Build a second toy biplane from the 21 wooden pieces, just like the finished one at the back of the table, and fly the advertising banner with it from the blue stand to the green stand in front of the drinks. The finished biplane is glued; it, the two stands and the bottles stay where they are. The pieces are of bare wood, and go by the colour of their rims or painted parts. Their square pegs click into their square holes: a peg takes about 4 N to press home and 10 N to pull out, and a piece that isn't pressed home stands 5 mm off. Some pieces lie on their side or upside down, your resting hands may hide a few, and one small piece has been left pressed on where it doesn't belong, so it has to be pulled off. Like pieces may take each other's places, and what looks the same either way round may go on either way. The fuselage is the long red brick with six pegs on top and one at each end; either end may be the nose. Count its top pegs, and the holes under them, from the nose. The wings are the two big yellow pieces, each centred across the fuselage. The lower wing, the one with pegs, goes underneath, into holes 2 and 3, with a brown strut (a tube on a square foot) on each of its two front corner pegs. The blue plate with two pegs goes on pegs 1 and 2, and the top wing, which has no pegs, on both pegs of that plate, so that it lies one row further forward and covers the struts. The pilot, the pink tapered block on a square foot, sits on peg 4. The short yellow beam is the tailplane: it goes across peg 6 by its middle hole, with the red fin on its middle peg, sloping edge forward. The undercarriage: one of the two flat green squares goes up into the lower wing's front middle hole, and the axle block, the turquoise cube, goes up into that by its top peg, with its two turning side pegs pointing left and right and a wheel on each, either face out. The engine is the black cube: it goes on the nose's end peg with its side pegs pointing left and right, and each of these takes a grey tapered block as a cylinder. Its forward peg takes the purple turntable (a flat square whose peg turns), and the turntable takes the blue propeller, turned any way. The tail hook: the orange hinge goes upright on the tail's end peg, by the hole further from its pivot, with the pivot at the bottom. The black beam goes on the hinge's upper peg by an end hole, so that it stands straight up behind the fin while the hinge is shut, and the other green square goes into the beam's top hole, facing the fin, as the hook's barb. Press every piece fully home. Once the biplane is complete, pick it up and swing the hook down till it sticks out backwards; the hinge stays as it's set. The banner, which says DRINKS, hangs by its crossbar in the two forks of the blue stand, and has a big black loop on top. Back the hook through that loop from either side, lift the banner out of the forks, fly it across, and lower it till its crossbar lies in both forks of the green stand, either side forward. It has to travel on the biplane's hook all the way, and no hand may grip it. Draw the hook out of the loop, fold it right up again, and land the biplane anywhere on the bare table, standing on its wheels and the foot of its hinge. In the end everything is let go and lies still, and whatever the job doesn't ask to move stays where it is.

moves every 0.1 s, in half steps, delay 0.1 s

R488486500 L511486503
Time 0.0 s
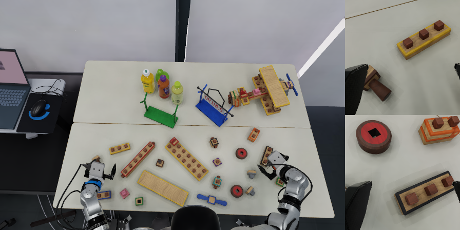C563 R596750319468565569577476559082e587706252 L425746317513552584595516475082e442717237

R474474500 L522472505498502501500
R449468501500498504500 L542466514496508500500
R428468505500498507500 L557464519493512500500
R438476506500498507500 L548476517493510500500
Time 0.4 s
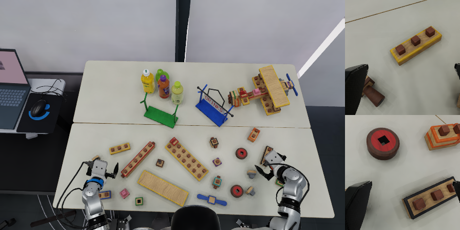C563 R590747318467566568577477560082e587707248 L430742318516554583595516472082e441716237

R434484503500498507500 L554484516491512501460
R428490502501500509500 L558486518491512501460
R415490499499498510500 L569484521489514502466
R441492499499498506500 L548490513493508500485
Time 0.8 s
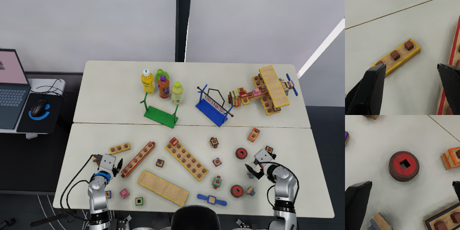C563 R578744319464565567577480561082e587708246 L440739321522558578592515464044e440714240

R440496497499498506500 L550494512491508501495
R431500498497500507500 L554494516491510501500
R412500498498498508500 L569490521491514501500
R440500497 L546496514491508501500
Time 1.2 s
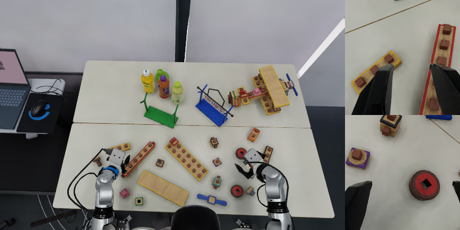C563 R569743319462564567577482562082e586710246 L448738323526562574590513458035e440714244

R440500497498498504500 L547498511491508501500
R431500498496498505500 L554498516491510501500
R412502498497496507500 L568494519489512502500
R440504495496498505500 L547500511492508503500
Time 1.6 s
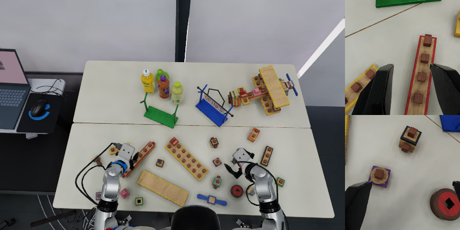C563 R555743319459564565576485563082e583714248 L459736326531565569586511451035e441713252

R440506495496498505500 L548504510491508501500
R432504497 L556502515491510501500
R412504498497496507500 L572498521488514500500
R441506496 L545506512489508502500
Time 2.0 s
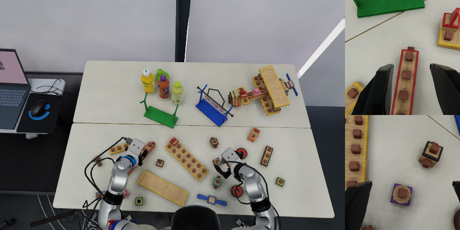C563 R545743319457563564576487564082e579717251 L467735328535568565583509446035e443713258

R441510496498496504500 L545508512489508502500
R431510498498496504500 L553506517489510502500
R410508499497496507500 L570502522489514502500
R443508500 L543506513492510503500
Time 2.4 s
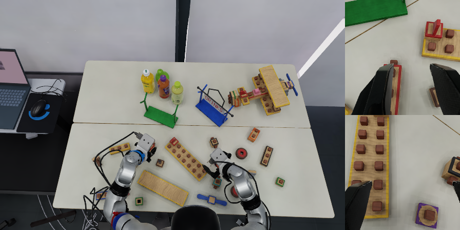C563 R531743318452562562575491566082e572720256 L479735331540572557579506438035e447711267

R445512499497498502500 L541510513489510502500
R444512501499498503500 L541506517492510503500
R436514502498496504500 L549504522492512503500
R447512502497496502500 L543508516492512503500
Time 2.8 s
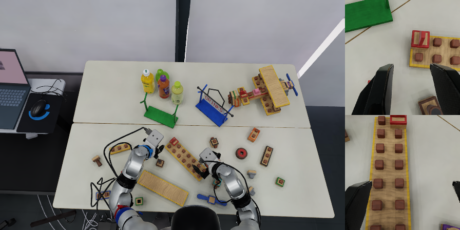C563 R521745319450562561574494567082e566722259 L487737333542575550575502433035e451709273

R462510503 L529504513494508501500
R469512503 L525504513497508502500
R473514502499498503500 L522504512498508501500
R472510503 L520504513500508500500
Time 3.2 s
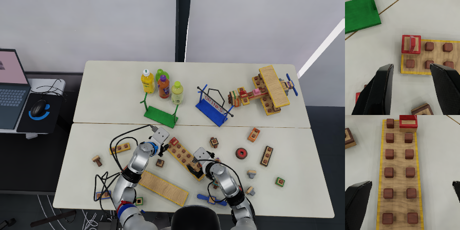C563 R516747319450563559574496568082e562723261 L491739334544578544571500430035e454708277

R474508504 L517502513500506500500
R476510503 L517500513500506500500
R476508503502496503500 L519498512
R476506503 L517498513501506502500
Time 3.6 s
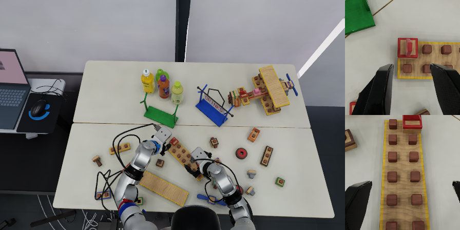C563 R513749320449563559574497568082e560724261 L493741335546579541569498428035e456707278

R476504503 L516496511
R483502499 L511492510
R485498498 L507490507
R487496498 L507488507
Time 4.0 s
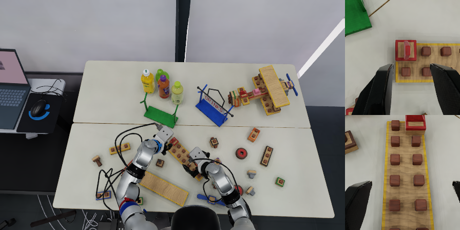C563 R512750320448562559573497568082e559724261 L495742336546580539568497427035e457707279

R487496498 L507488507
R487496498 L507488507
R487496498 L505490504
R489496497 L502494503
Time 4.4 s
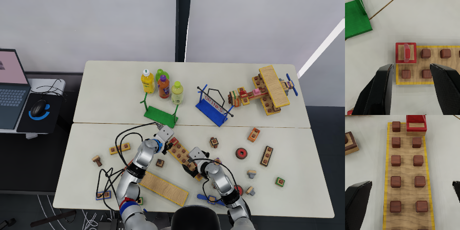C563 R511750320448562559573497568082e559724261 L495741336546579540567498426035e457707279

R494498499
hold
hold
hold
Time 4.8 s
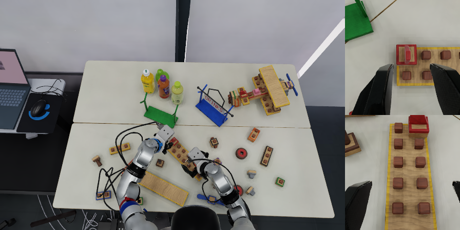C563 R510750320447562559573497569082e558724261 L495741337546579540567499426035e458707280

hold
R495516508 L503518505
R491534515 L506534510497500499500
R487544520 L511544514
R485542518 L507546512
R488534515 L507536512
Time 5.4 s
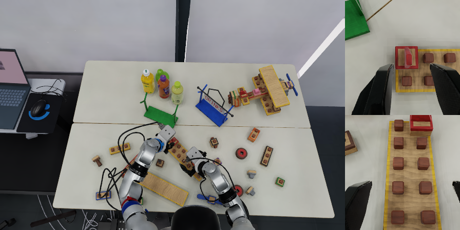C563 R509754322447561558572497569082e557725261 L497745338547579540567498426035e460708280

R494522509 L503522508
R495518508 L501518506
R495516508 L503516505
R494518509 L505518504
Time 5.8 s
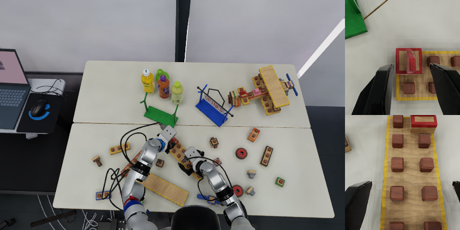C563 R507759324447561559573497569082e555725261 L498750340547579539567497426035e462709280

R495516508 L503516505
R494516506 L504516507
R494516506 L504518507
R496512505 L503512505
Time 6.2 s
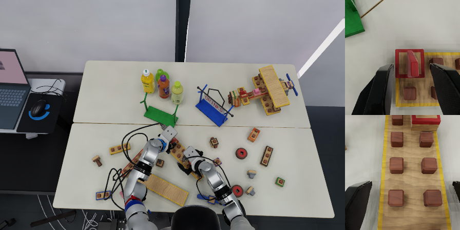C563 R506761325447561559573497569082e554724262 L499753341547579539567497426035e464709281

R498508504497500499467 L501506502501500502465
R499504503497500499467 L500502500501500502465
R498502501497500499479 L502500499503500501479
R500502500500500500486 L502500499500500500495
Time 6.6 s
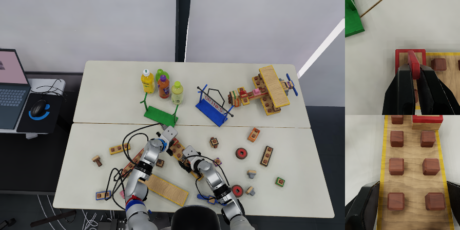C563 R505762326447562558573497569063e553724263 L499754341546579540567498426006e464710281

R501502497500500500486 L502500499500500500495
R501502497500500500486 L502500499499500498495
hold
hold
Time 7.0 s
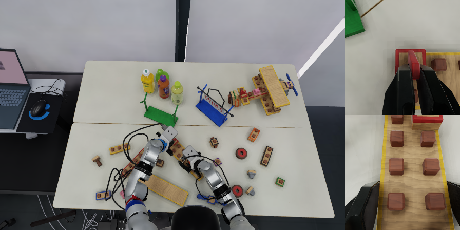C563 R505762326447562559573497569063e553724263 L499754341546579540568498426006e464710281

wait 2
R505514492493502497490 L501498502
R510526486490502495490 L502494503502500499495
R517536482486502492490 L506484506503502498495
R520544478485504491490 L508478509505502497495
R520544478486504492490 L508478509505502497495
R523548476483504492490 L509470511509502495495
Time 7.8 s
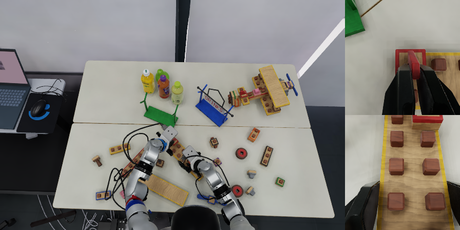C563 R505762326447561559572497569063e553724263 L499754341546580540568498426006e464710281

R524554474481506488490 L513464513510502494495
R527556472478506488490 L514462515510504494495
R530558472478508488490 L517458516512504493495
R530560469478508488490 L517452516512506493495
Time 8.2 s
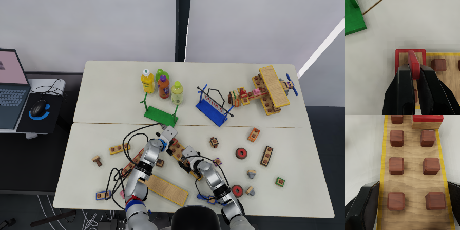C563 R505762326446561558572497569063e553724263 L498754341544580540569498427006e464709281

R532562468478508488490 L519446516512506493495
R531562467475506487490 L518454515510506494495
R531558467475506487490 L505480504
R531560467475506487490 L500494500
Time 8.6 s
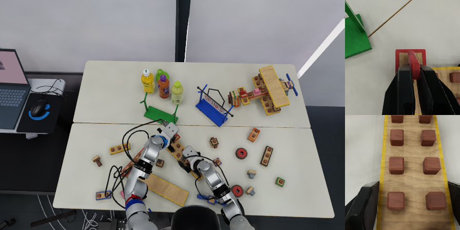C563 R505763326447561559572497569063e553724263 L501747343549576543566500425006e464708282

R530560465477506489490 L498496501
R530560465478506488490 L498496501
R530558465478506488490 L497496502
R529556468478506488490 L498496501
R529556468478506488490
R529556468478506488490
R529556468478506488490
R529556468478506488490
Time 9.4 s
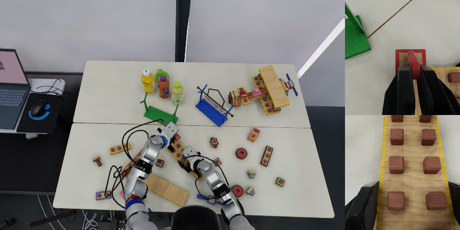C563 R505763326447561559572497569063e553724263 L501746343549576543566500425006e464707282

R521536477485504491490
R512516488492502495490
R506500494497502499490
R498486501501500502490
R498488504501500502519
R498492504501500502519
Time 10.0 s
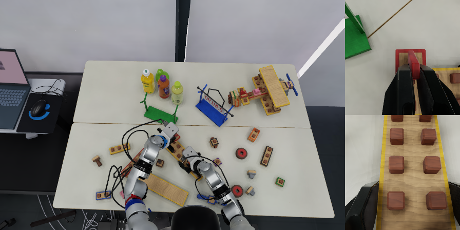C563 R505763326448562558573497568063e553724263 L501746343549576543566500425006e464707282

R499492506504500502515
R500492507
R500492507
R503496505
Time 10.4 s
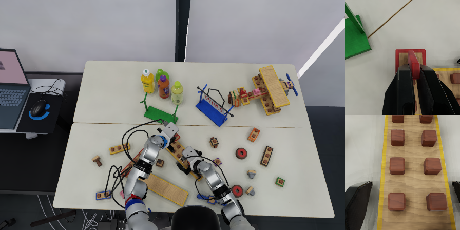C563 R505763326447562558573497569081e553724263 L501746343549576543566500425006e464707282

R503496505
R504488500
R507480496
R514470489 L496492500
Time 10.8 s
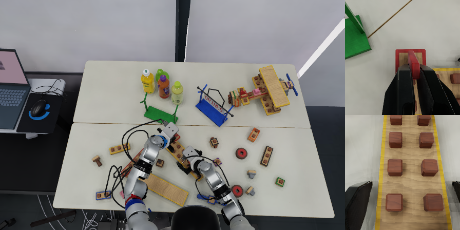C563 R505762326447561559573497568081e553724263 L501746343549576543566500425006e464707282

R520466483 L490484499
R538462481 L469478496500488500495
R548458479 L455476492500478500495
R559464482 L436480488499468498495
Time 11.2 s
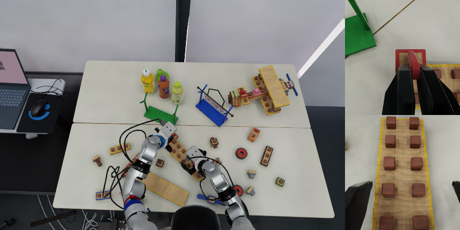C563 R510756325448561560573495568081e557724261 L499744343548576543567499426006e462707282

R560468487 L423486486497464499495
R544480492 L440490490498472501495
R545486493497500502500 L439490493498472501495
R551488495 L430496489498470501495
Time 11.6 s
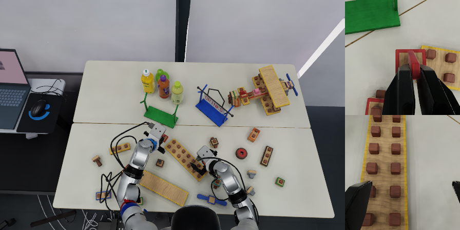C563 R521751322448561559573495569081e565723259 L487742341539577551581499441006e457709278

R552490496 L433498490498472501495
R550490497 L430498489500472500495
R553488498 L425498490497470499495
R552490501 L428500490498472501495
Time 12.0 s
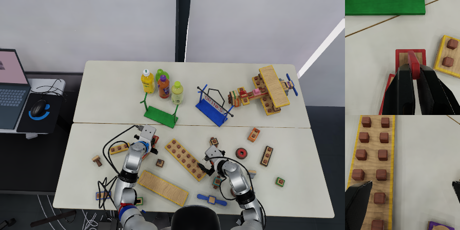C563 R529749322448562558572496569081e570720258 L476741339530577556589498455006e454711275

R552492501 L427500489498470501495
R558494502 L421506486498468501495
R555496501498504501500 L429504488498472501495
R555496501 L427506489498470501495
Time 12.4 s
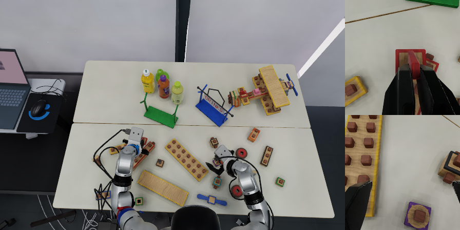C563 R538748322448562558572496569081e575718256 L464741338520578559596497471006e451712272

R559496501 L420508488497466502495
R553496502 L432510488497470502495
R551494503 L426514487495468503495
R552496501 L426516487495466503495e488498488
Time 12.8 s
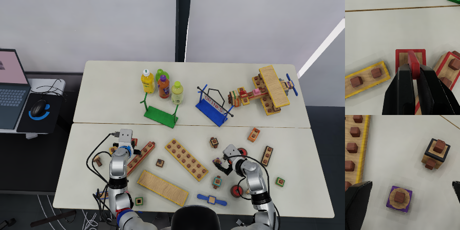C563 R546748322448563558573496569081e579716254 L454741337512578561599496486006e450712270

R549496500 L439518488495472503495
R540496501 L454518491496474500495
R539496502 L460518492497476502495
R539498502 L460520492497474502495
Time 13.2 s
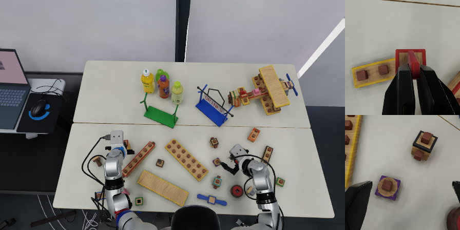C563 R552747322448562558572497569081e581714253 L443743335499579561600497505006e449712269

R533496501 L467516492497480502495
R528496499 L474520495497484502495
R523496500500504500500 L477518498498486504495
R522498501 L483520499498486504495
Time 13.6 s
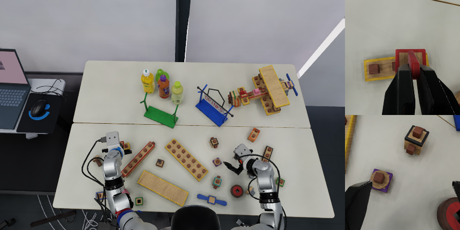C563 R556747322447562558572497569081e582713253 L439746335493580559599497516006e450713269

R522498501 L484518501498488504495
R523498500 L486518500498488504495
R524496501 L486518500498488504495
R520496502 L490514499498492504495e499500498
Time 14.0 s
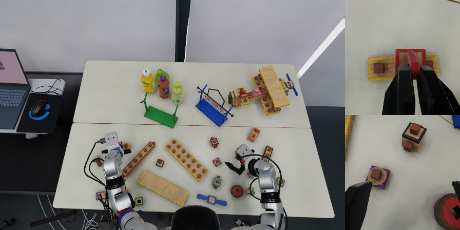C563 R558747322448563558572497569081e582712253 L437748335489580558597497523006e452714270

R514498500 L490506499e493496497
R513496502 L500504500
R513496502 L501508497
R513496502 L498506497
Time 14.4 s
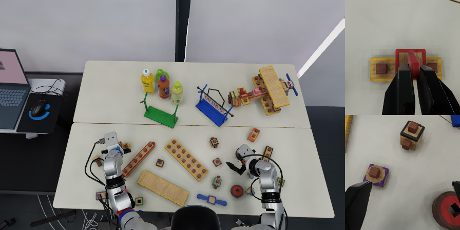C563 R559747322448563558573497569081e583712253 L436749336487580558597498525006e452714270

R507498500 L497506495
R504498500 L497504495
L499504498
hold
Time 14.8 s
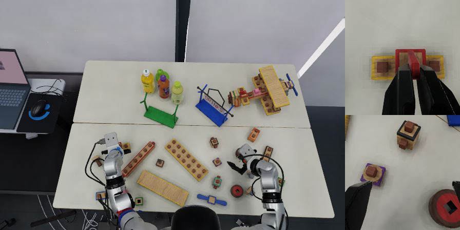C563 R560747322448562559573497568081e583712253 L436750335486581557597499525006e452714269

hold
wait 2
L499502498
L498504497501498502495
L498504497
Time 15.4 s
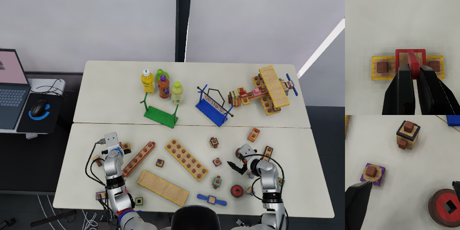C563 R560747322448562559574497568081e583712253 L436750335485581557597499525006e452714269

L500502500
L503502501
L503504501
L504502502
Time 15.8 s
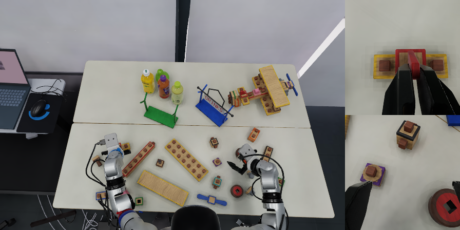C563 R560747322448562559574497568081e583712253 L435750335484580557597500526006e452715269

L504502502
L504502500
L504502500
hold
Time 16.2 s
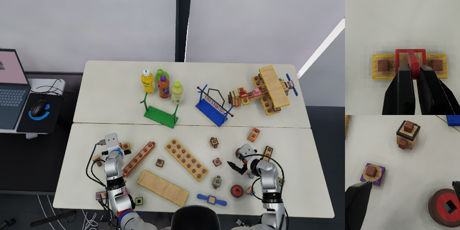C563 R560747322448562559574497568081e583712253 L436751335485580558597500526006e452715269

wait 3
L500502500
L498502501
hold
hold
L498502501
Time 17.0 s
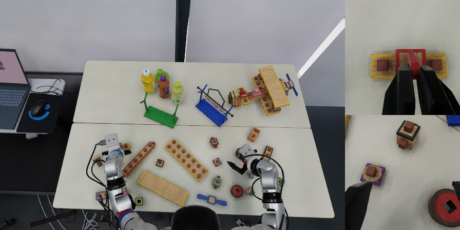C563 R560747322448562559574497568081e583712253 L436751335485580558597499526006e452715269

hold
L498502501
L498502501
L499504498
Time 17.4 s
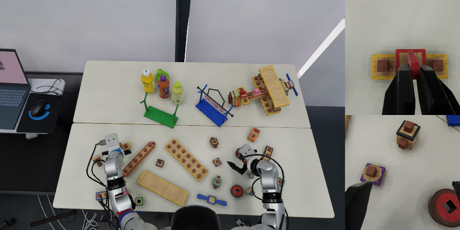C563 R560747322448562559574497568081e583712253 L435751335484580558596500526006e452715269

L499504498
L499504498
L500504500
hold
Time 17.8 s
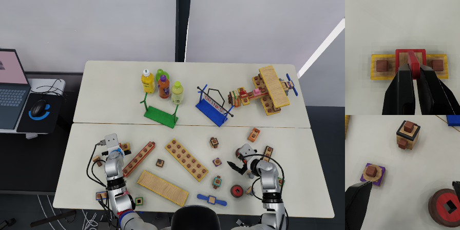C563 R560747322448562559574497568081e583712253 L435752335484580558596500527006e452715268

hold
hold
hold
L501508497
L501514497
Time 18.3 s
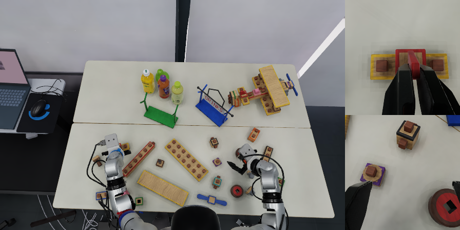C563 R560747322448562559574497568081e583712253 L435752335484580557596500527006e452715268

L501512497
L504514495496500498495
L504520491493500497495
L504524488491500496495
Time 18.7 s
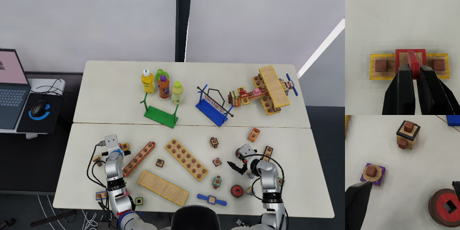C563 R560747322448562559574497568081e583712253 L435753335484579558596500527006e452716268

L506528487491500496495
L506526487492500498495
L506524487492500498495
L506524487492502498495
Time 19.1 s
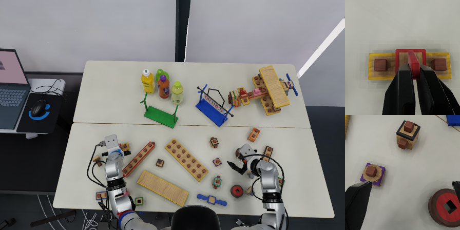C563 R560747322448562559574497568081e583712253 L435754335484580558596500527006e452716268

L506524487492502498495
L506522487492500498495
L507522484491500496495
L507522484489500497495
